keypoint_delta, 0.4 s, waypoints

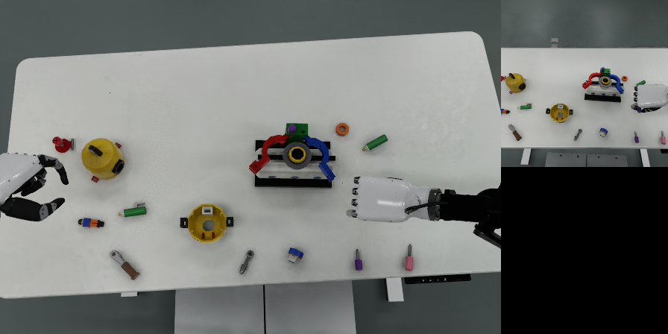R 226 873 174, -10 97 -23, -97 -5 23, 13, tips -41 131 185, -46 166 205, -49 122 151, -69 128 142, -89 134 133. L -320 740 190, 65 76 -1, 11 -9 99, 23, tips 37 99 198, 41 158 210, 44 111 155, 65 115 148, 87 119 142. Camera 959, 0 95 30, 100 0 0

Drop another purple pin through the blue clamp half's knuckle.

R509402553411473471441468475i500500500m500500500 L500500500501500504499501495t500501500i500500500
